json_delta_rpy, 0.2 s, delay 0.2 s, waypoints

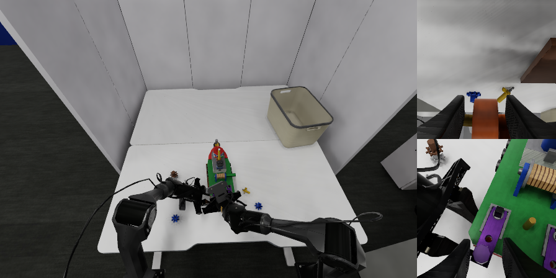R 284 46 159, 63 27 -72, 40 -92 1, 31. L 309 76 77, 3 -71 -70, 100 5 0, 38. Camera -45 70 929, 65 0 -76, -3 -100 -3

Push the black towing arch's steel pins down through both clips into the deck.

{"right": {"position": {"x": -6.8, "y": -8.8, "z": 30.5}, "rotation": {"roll": 0.3, "pitch": -0.6, "yaw": 1.3}, "grip": 0.32}, "left": {"position": {"x": -3.2, "y": 14.5, "z": 27.2}, "rotation": {"roll": 0.2, "pitch": 0.0, "yaw": 0.0}, "grip": 0.39}}
